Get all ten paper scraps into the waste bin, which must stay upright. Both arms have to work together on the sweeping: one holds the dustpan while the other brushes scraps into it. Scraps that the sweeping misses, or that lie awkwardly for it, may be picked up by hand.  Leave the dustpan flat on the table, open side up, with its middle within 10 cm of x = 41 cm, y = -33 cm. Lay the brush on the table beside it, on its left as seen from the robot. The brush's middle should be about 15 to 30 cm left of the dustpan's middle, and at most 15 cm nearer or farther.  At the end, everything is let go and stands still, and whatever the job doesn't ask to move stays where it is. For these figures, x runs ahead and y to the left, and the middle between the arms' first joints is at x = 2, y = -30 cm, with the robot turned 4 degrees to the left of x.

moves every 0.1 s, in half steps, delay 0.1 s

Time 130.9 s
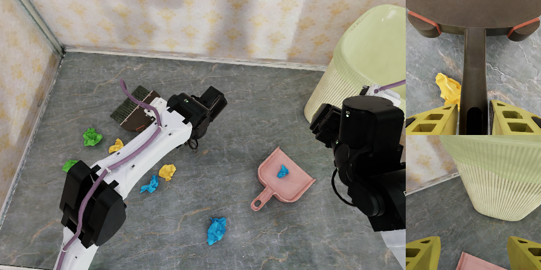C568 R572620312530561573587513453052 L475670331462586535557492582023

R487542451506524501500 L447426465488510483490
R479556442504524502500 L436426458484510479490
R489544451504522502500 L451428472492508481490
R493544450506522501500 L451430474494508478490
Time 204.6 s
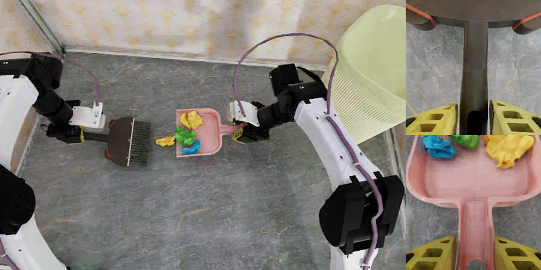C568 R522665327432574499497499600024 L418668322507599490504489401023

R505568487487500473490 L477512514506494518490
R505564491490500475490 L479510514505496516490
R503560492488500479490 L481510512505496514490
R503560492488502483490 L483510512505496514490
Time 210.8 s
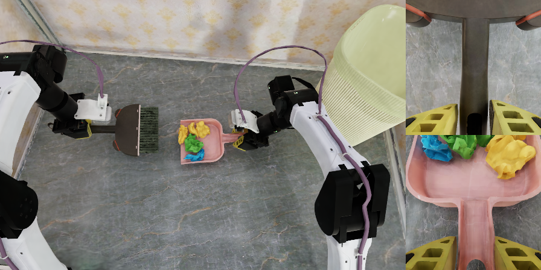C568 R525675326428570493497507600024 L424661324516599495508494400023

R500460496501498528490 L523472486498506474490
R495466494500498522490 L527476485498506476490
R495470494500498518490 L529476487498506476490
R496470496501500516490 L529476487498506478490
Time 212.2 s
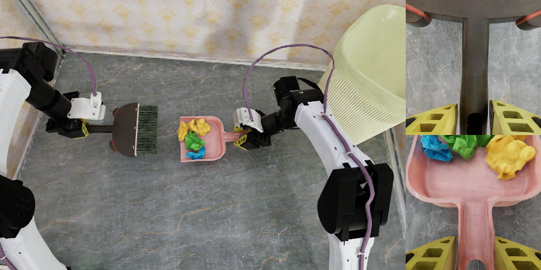C568 R525674325424564492496507600024 L425658323522597494505493400023

R500474500503500510490 L514500497499500492490
R500474500503500510490 L512500497499500492490
R500474500503500510490 L512500497499500492490
R500474500503500510490 L512500497499500492490
R500474500503502510490 L512500497497498492490
R500476498503502510490 L512500497497498492490
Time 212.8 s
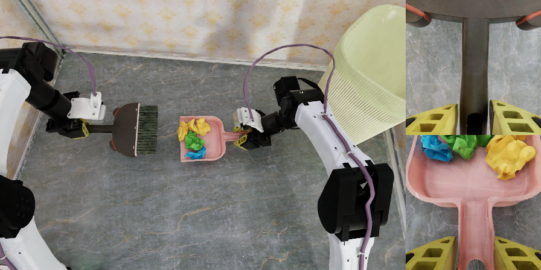C568 R525673325422563492496507600024 L425658323523597494504493400023

R500480498501500506490 L512500497497498492490
R498478500505500506490 L510500497499498494490
R498474502505500506490 L510500497499498494490
R498476504504500504490 L510500497499498494490
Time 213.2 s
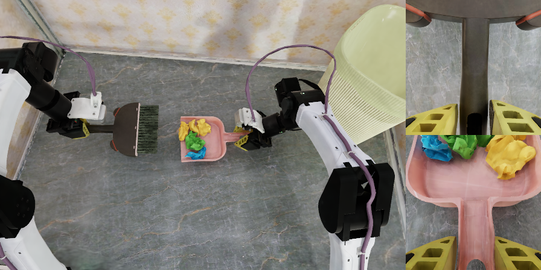C568 R525674325422562492496508600024 L426657323524597494504493400023

R498476504504500504490 L508500497497498494490
R498476504504500504490 L508500497499498494490
R498476504506500503490 L508500497499498494490
R504462496505506510490 L508500497499498494490
R507448487505510516490 L510500497
R512422477508518523490 L510500497
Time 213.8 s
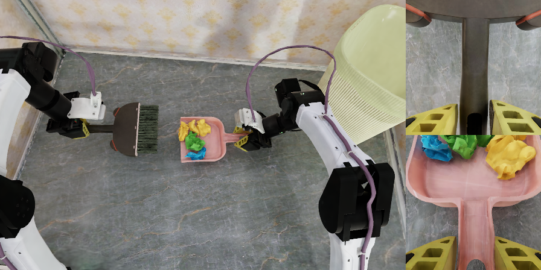C568 R526675322421560490497512599024 L426657323524597494504493400023

R514390481515526529490 L508500497
R519362490521534532490 L506502497
R524352500523538532490 L506502497
R535348513523542528490 L506502497
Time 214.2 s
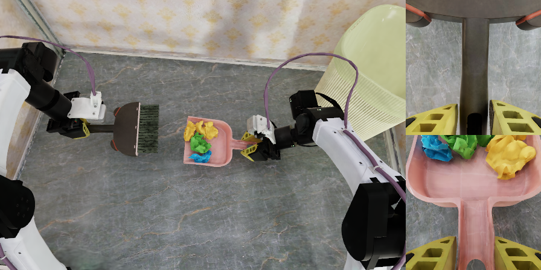C568 R530663315414551503510512599024 L426657323525597494504493400023

R544348520520546524490 L506502497
R553346529518550518490 L506502497
R559342533517552512490 L506502497
R566342536517552508490 L506502497
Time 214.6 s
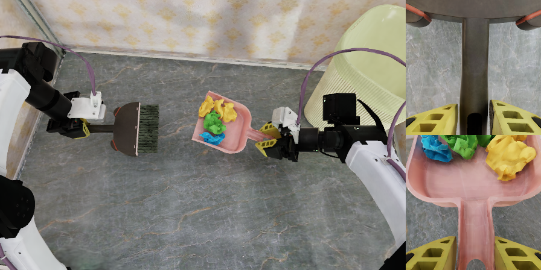C568 R538644316414543526533509594024 L426657322525597494504493400023

R569346534514554505490 L504500498
R575356533510558501490
R578354535510560499490
R582346539514560499490
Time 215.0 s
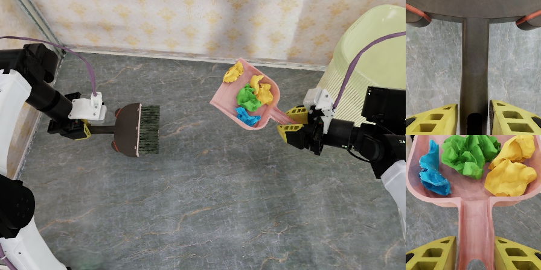C568 R548627319421541546554511583024 L427658322526596493504492400023

R561372532518546496490
R565372526518546496490
R574374523516550497490
R593360528516558497490 L500496502
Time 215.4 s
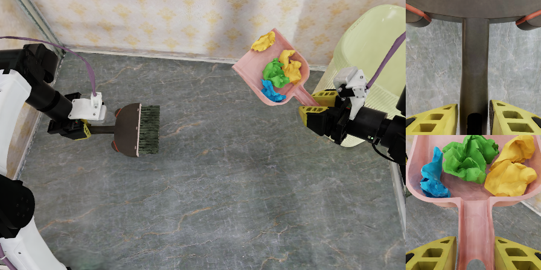C568 R557613323432541561570510571024 L427658322526596493504492400023

R576378519518548494490 L500496502
R580380517518548494490 L500496502
R588384516516552497490 L500496502
R604388520518554496490 L500498502
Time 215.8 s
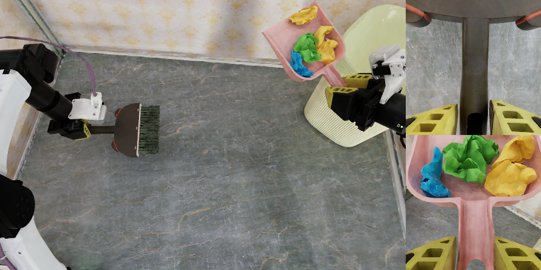C568 R568601325446541574583509555024 L427658322526596493504492400023

R608396522518554494490 L500496502
R601416523514550495490
R601430525514548495490
R605440528512546497490 L500496502
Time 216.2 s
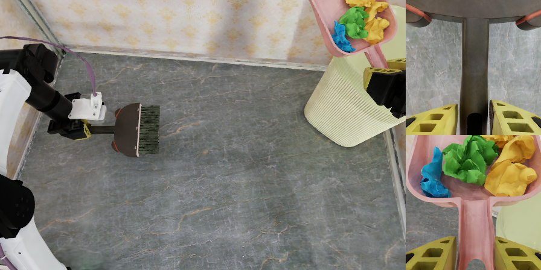C568 R581591327463539584592506538024 L427658322526596493504492400023

R605448528512546497490 L500496502
R585448524514538495490
R572446519516534495490
R564442516516530495490
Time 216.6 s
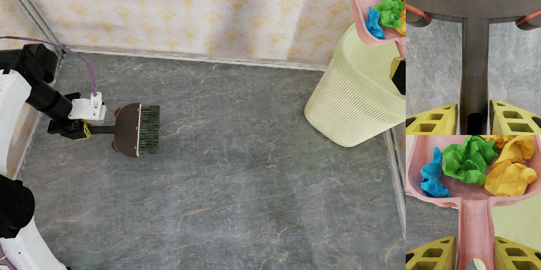C568 R592590330475540588597507524024 L427658322526596493505492400023

R564440518517530492490
R560442517517528492490
R553446513515524493490
R543446512515520493490
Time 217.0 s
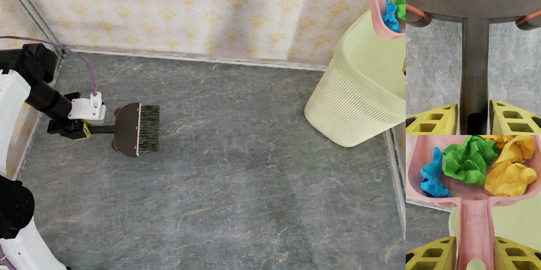C568 R598589331482540590598507516024 L427658322526596494505492400023

R541446510517520492490
R539448508517520492490
R541448510517520492490
R545446510517522492490
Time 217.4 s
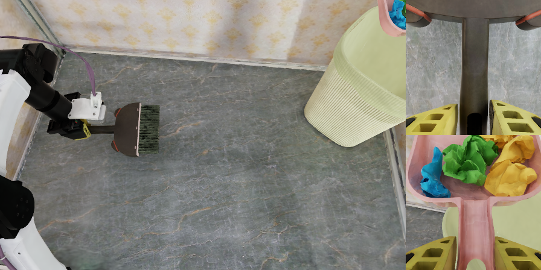C568 R600588332484541590599508514024 L427658322526596494505492400023

R543444512517520492490
R535446509513534531490
R529446507508546570490
R527450506505556600490
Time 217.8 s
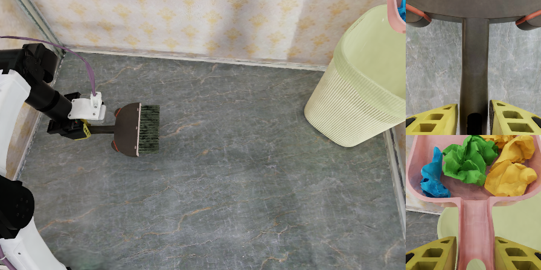C568 R602588332487541590598520505024 L427658322526596494505492400023

R525448506505562616490
R527448508503566624490
R527448508504566628490
R527448508504568630490
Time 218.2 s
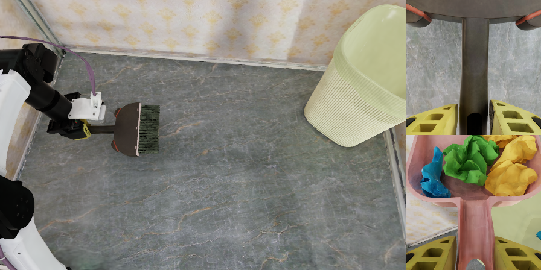C568 R602588332487541590567570477024 L427658322526596494505492400023

R527448508504568632490
R525448508504568632490
R525450508504568632490
R525450508504568630490
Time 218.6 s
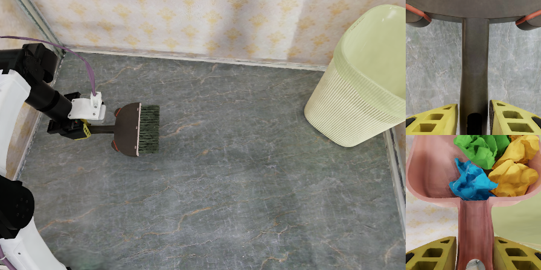C568 R601588332487542590501591458024 L427658322526596494505492400023

R525450508504568630490
R525450508508552592490
R525450506513538553490
R525450508514526523490
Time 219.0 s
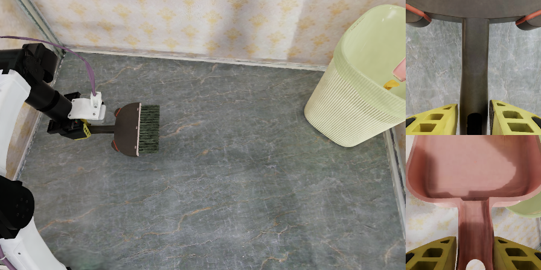C568 R601588332486542590447573458024 L427658322526596494505492400023

R525450506517520506490
R525450506518516498490
R525450506518514494490
R525450506517514492490
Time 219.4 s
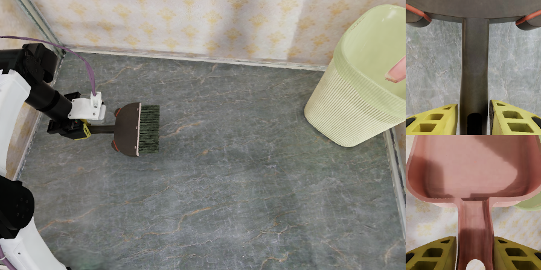C568 R601588332486542590441569458024 L427658322526596494505492400023

R525450506519514490490
R525450506519514490490
R525450506519514490490
R525450508519514490490
R525450506519512490490
R525450506519512490490
R525450506519512490490
R525450508519514490490
R525450508519514490490
R523452506517512490490
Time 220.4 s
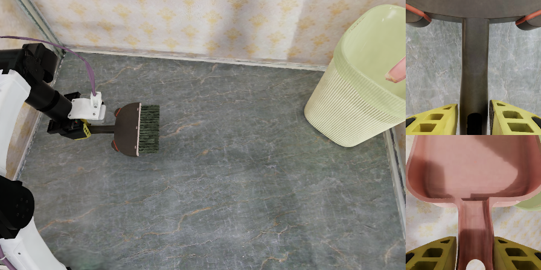C568 R602587332487542590440569459024 L427658322526596494505492400023

R521452506517510490490
R519452506517510490490
R519452506517510490490
R519452506517510490490
R519452506517510490490
R519452506517510490490
R514454505517508490490
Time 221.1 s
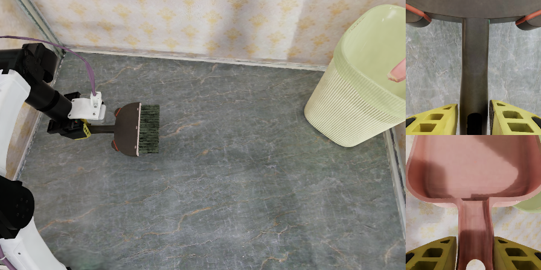C568 R603587333490541591440570461024 L427657322526596494505492400023

R510458503515506493490
R506468501512502495490
R502474498510502495490
R500476498508500495490
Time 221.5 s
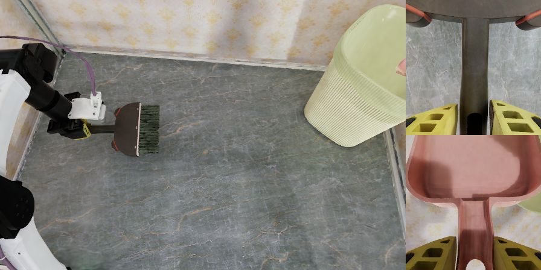C568 R604584334492538592441572465024 L427657322526596494505492400023

R500478498508500497490
R500480496506500497490
R500480496506500497490
R500480496510484453490
R500480496511468407490
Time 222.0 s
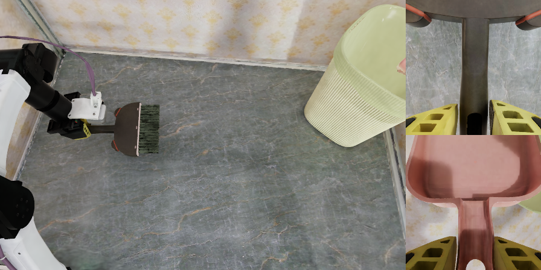C568 R604584334492538592443574465024 L427657322526596494505492400023

R500480496514454370490
R500480498516446350490
R500480498515442340490 L510504497498492500490
R500482498517442334490 L520508494498482500490
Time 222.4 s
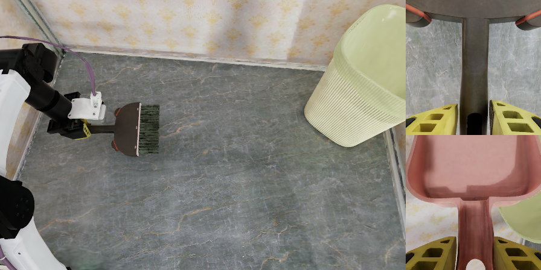C568 R605584334493537593505593463024 L427657322526596494505492400023

R498484498515440332490 L531514489498468500490
R500492498514440330490 L545520482498456500490
R500492498514440330490 L553522485498450500490
R500492498514440330490 L553524491500446500490
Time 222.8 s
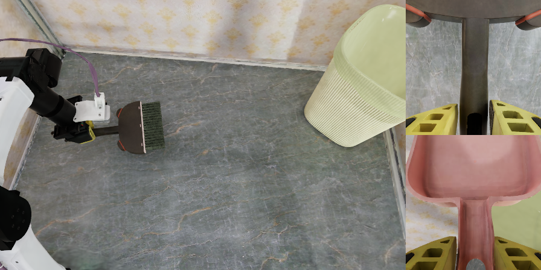C568 R605583333494536593576562481024 L431659319526597497522491403023

R473490488508454375490 L550524497502442500490
R448488477502470417490 L548526498502440500490
R422488465498482454490 L542524500502446500490
R403486453494488474490 L536522503504452500490
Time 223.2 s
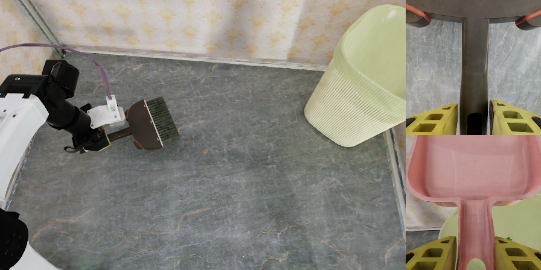C568 R601582333494536593598519499024 L440661316526597503546491412023

R402490445491492485490 L529520505504456502490
R436500456489498491490 L517518506502466504490
R442516459485500493490 L517518506502468504490
R438526460481500494490 L516520505503466506490
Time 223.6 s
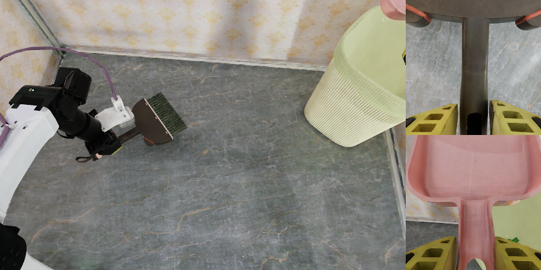C568 R588578328492537593599513503024 L445663315526596507561489421023

R423526453482500496490 L520522498503464508490
R436516456486498497490 L512518503505472508490
R441522453488502497490 L511516507505470508490
R443532453486504497490 L511520507505466508490
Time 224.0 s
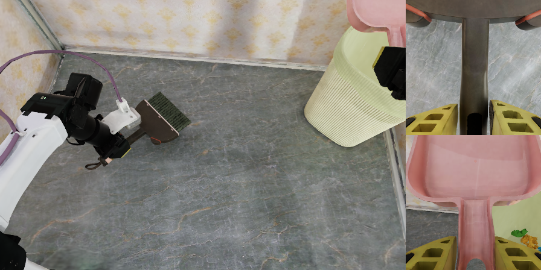C568 R577579324491542590599510505024 L449664313526596509571488430023

R433544452482504498490 L514522505505464510490
R446536461486502499490 L511520505505472510490
R456546462486504499490 L509516507507470509490
R458558462486504497490 L509518509509466509490
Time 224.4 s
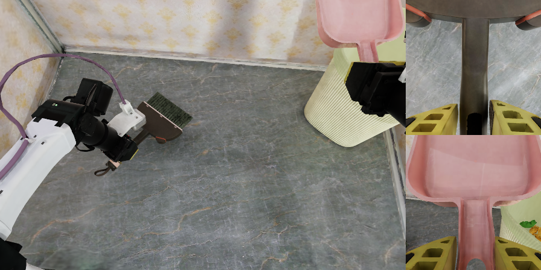C568 R566584319490548587599509506024 L453666312523597511579488440023

R448566459484504497490 L514520505507462509490
R457544468490502499490 L509516509507470509490
R467546473494502499490 L509516511509468509490
R471554473494504499490 L507518511509466509490
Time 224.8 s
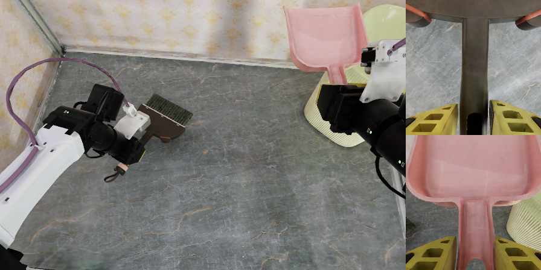C568 R558593315490555583599508506024 L457667311521597514587488452023

R463568469492504499490 L513520507509462509490
R466544479 L507516511509470509490
R472544484500502500490 L507516513509468509490
R474548484500504500490 L507518513511466511490
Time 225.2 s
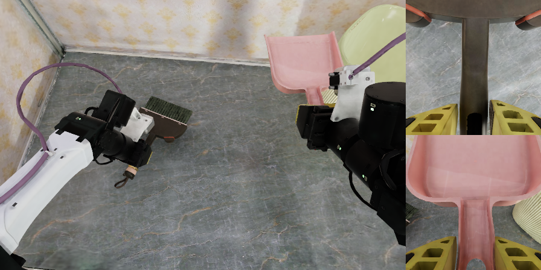C568 R553604312491561579600507506024 L461669309519597515592488464023

R468562479498502500490 L511522511509462511490
R472546482 L507520509509470511490
R475546486500502500490 L497540516511474509490
R475548486502502500490 L492564519511478511490
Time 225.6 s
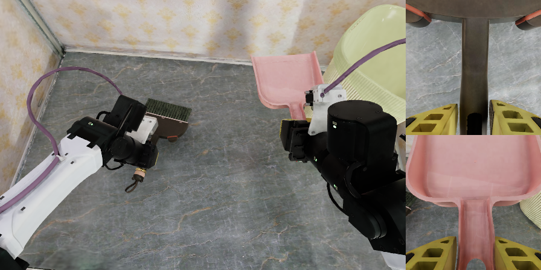C568 R548614309491565576600506506024 L465671308516597517596488476023

R464562481500502500490 L491584515509480511490
R474548482 L494566521511486511490
R476548484500502502490 L494556525511490509490
R475550486500504502490 L490550527511492511490
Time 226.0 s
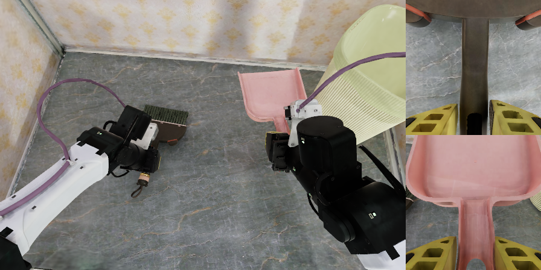C568 R543624307491567574600505507024 L465677307515597518598488482023

R468568481496502500490 L488552523509494511490
R474552482 L486550517507496513490
R475558486498502500490 L485548515505496514490
R473566488496502498490 L485546515505496514490
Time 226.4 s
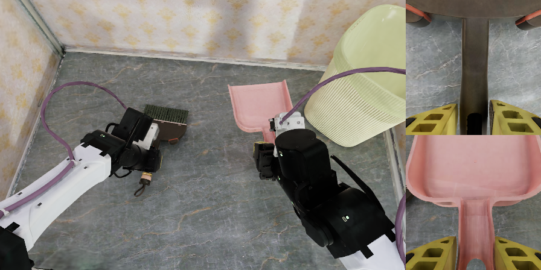C568 R538632305490569572600506508024 L465680308515597520598488483023

R464586483492502497490 L485546515505496514490
R475572486494502497490 L485544511505496514490
R475578486492502497490 L485540509505496514490
R475580486492504497490 L485536511505498514490
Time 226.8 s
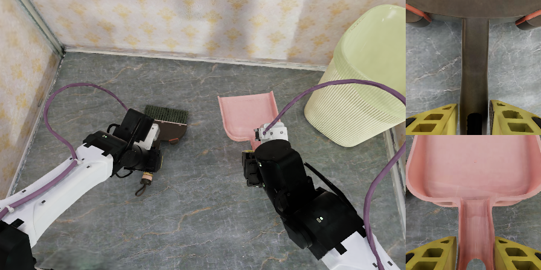C568 R533642303490572569599505509024 L465682308515597520598488483023

R466592483492502497490 L485534511505498514490
R474580484492502497490 L483534512505498514490
R478580482492502497490 L483534510505498514490
R477578486494502497490 L483534510503498514490
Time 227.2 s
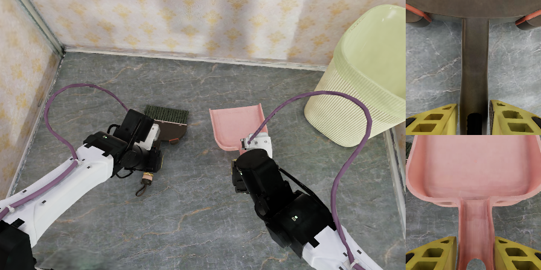C568 R528652301490575566599505509024 L466682308516597521598488483023

R470594481491502495490 L483534510503498514490
R482580482491502495490 L483534510503498514490
R493582485493504495490 L483534510503498514536
R499584488 L483534510503498514536
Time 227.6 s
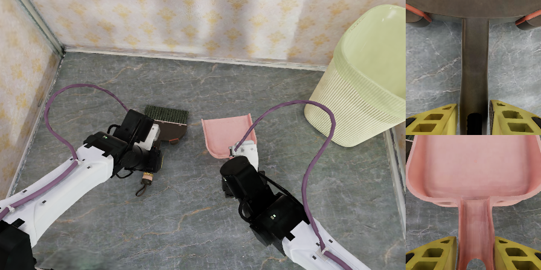C568 R524662299490577563599505510024 L466682308516597521598488483028

R497598488 L483534510503498514529
R501602486 L483534508503498514500
R503590490 L482532504501498514500
R504556496502502500534 L486522499501498510500
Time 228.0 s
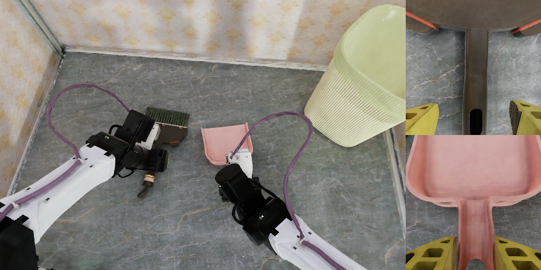C568 R523676298491578561599504509024 L465684309513597522598490484057

R504532496502502500534 L490514501501498508500
R504518496502500498529 L490514501501500508500
R507520489 L490514499501500508500
R513524485495500494500 L492514499501500506500
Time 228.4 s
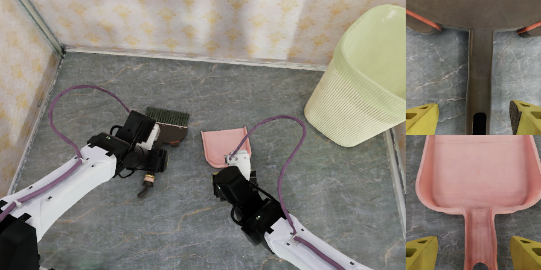C568 R522677300489576564599506509057 L464684310513597523598491484057

R514526483495500492500 L492514497501498506500
R514528481495500492500 L492514497499498506500
R512512481495500492500 L491500495499500506500
R514498481493500493500 L492486497499500506500
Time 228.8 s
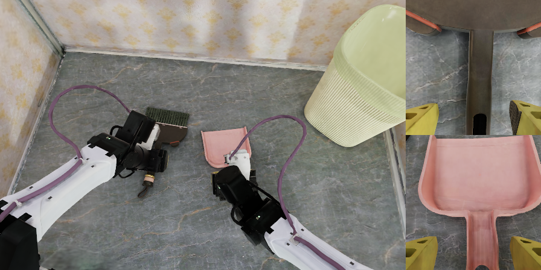C568 R522677300489576564599507509057 L465684310513596523598491484057

R518470476493500493500 L489458493499500506500
R520440472493500493500 L487430489499500506500
R519410468497500494500 L484404479501500506500
R521398466 L479388470501498506500
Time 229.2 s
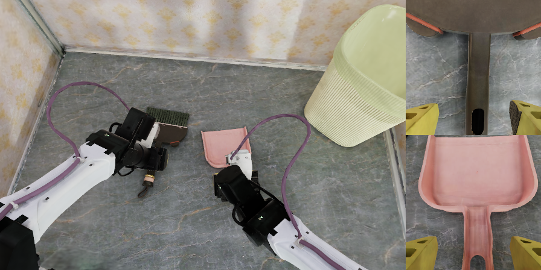C568 R523670299489576564599506509057 L465679310513596523598491484057

R523438464495502492500 L479416470499498506500
R523480466491502489500 L479452474497500508500
R521510470489502487500 L482484476495498509500
R518514474489500489500 L484494479495498509500
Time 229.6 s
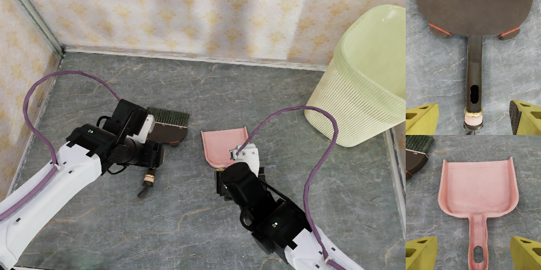C568 R524661297489576565599507509057 L464669309513596524598491483057

R514508481493500493500 L485492485497498508500
R510506483495500492500 L487490487499498506500
R508504483495500494500 L487490489499498506500
R509504485495500494500 L487490489499498506500
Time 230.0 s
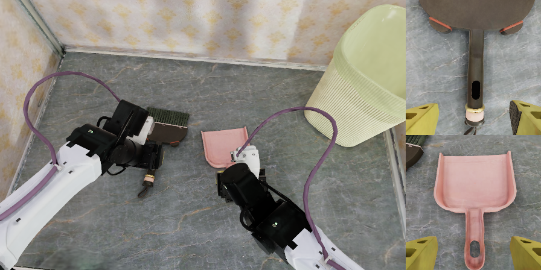C568 R524661297490576564599506509057 L463669308513597523598491484057

R511504485495500494500 L487490489499498506500
R509504485495500494500 L487490491499498506500
R509504485495500494500 L487490491499498506500
R509504485495500494500 L489490491499498506500
R509504485495500494500 L489490491501498506500
R509504485495500494500 L489490491501498506500
R509502485497500494500 L489490493501498506500
R505500489 L487490491501498506500
R505496493 L487490491501498506500
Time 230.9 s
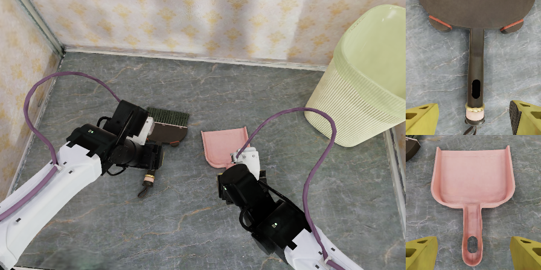C568 R525662295491578562599504509057 L464669308513597523598491483057

R506496495 L487490491501498506500
R504496498 L487490491499498506500
R504496498 L487490491499498506500
R504496498 L489490493
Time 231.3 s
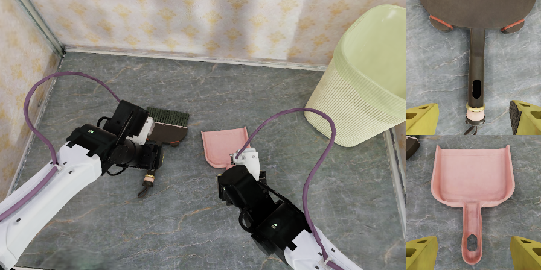C568 R525662295491578562599503509057 L463669307512597523598492484057

R504496498 L491490495
R504496498 L491488495
R504496498 L494488497
R504496498 L498488500
